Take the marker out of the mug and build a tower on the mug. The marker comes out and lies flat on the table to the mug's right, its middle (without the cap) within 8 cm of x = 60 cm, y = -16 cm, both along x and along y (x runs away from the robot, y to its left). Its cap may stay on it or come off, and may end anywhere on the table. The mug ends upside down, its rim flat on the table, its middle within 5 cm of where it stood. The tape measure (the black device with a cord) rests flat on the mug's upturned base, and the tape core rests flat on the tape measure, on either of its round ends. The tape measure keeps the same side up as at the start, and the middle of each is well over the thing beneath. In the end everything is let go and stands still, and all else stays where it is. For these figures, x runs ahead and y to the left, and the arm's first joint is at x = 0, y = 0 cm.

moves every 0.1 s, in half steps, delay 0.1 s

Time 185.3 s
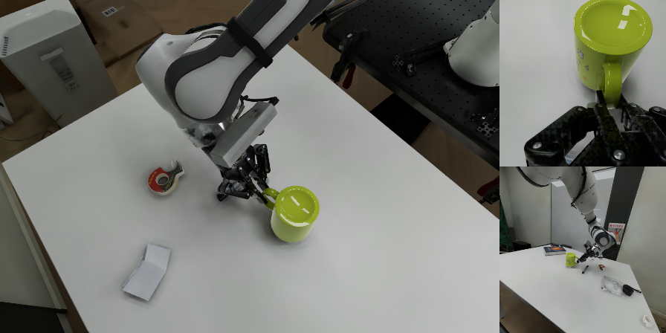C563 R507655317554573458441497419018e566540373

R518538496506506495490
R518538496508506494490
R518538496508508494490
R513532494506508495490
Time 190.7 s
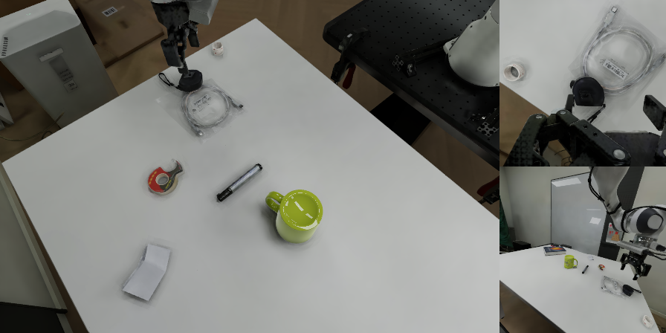C563 R462641398506600496481498402083e567527388

R487544537508488512500
R486544531508488512500
R489538523507490510500
R492538515506492508500
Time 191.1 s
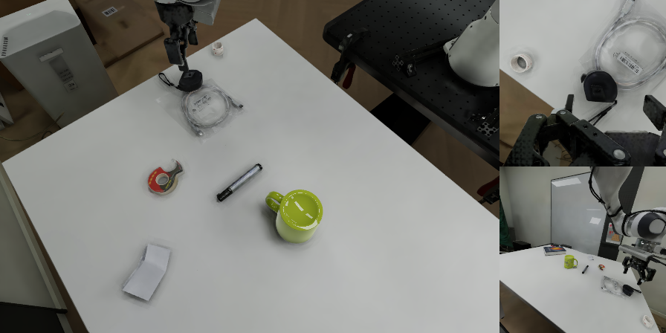C563 R461645402503600498484499401083e566527389

R495536507505492506500
R494538505504492505500
R495538504504492505500
R494540505504494505500
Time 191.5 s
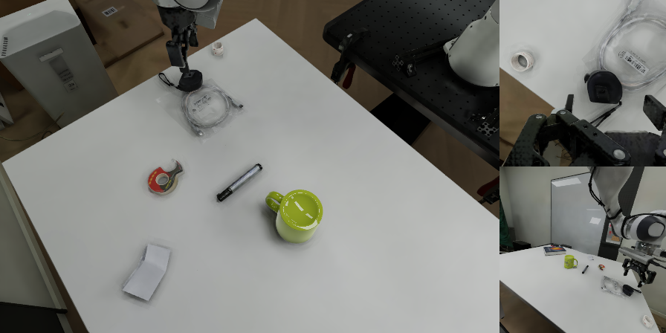C563 R461647403502600499485499401083e566528389

R492540506504494505500
R491534504503494505500
R491528504503494505500
R490522503503494505500
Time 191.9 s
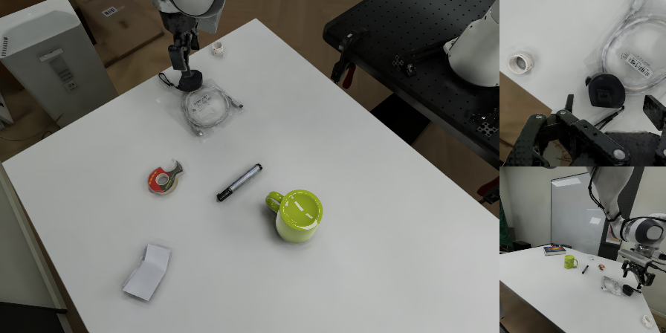C563 R461650403503600499485500401083e565529389

R490520503503494505500
R490520503503494505500
R490520503503494505500
R490520503503494505500
R490520503503494505500
R493518504502494504500
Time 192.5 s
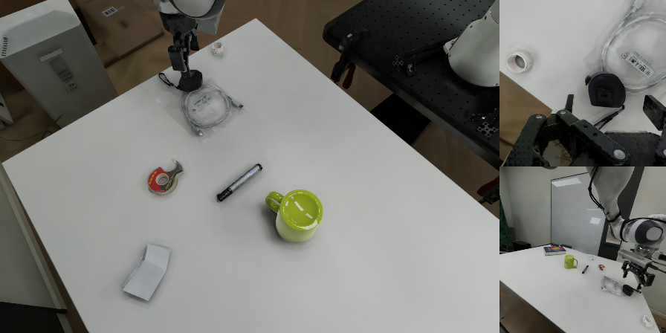C563 R460651403501600499486500401083e565530389

R497512504
R499506503
hold
hold
